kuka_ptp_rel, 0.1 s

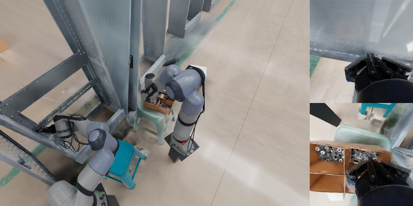R joints 31 0 -31 -154 1 155 48, 419 -382 67, 2 1 -100, 74 67 3, 4. L joints 108 -81 -107 -121 45 163 -56, 657 512 123, 50 86 -11, -5 16 99, 13. Camera -227 20 1208, 44 -31 -84, -58 -82 0

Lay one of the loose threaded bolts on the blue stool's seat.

R: GRIP(0.0)
L: PTP_REL {A1 0.26, A2 -0.06, A3 0.00, A4 0.29, A5 -0.17, A6 0.01, A7 0.20}
L: GRIP(0.0)
